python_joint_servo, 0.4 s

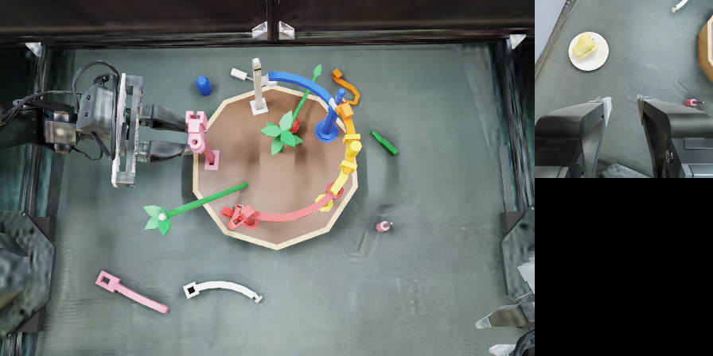R joints 14 -46 46 5 59 -8, -75 -245 216, -19 47 -86, 93 37 0, 24. L joints 52 0 52 70 -57 -36, 184 111 157, -4 -96 -26, 100 -4 1, 15. Camera 2 5 718, 22 1 -98, -1 -100 -1
right.servo_j([0.253, -0.810, 0.802, 0.079, 1.022, -0.134])
right.gripper.move(0.024)
left.servo_j([0.915, 0.003, 0.913, 1.225, -0.986, -0.621])
left.gripper.move(0.015)

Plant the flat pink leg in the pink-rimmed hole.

left.servo_j([0.910, 0.039, 0.926, 1.199, -0.999, -0.571])
left.gripper.move(0.000)
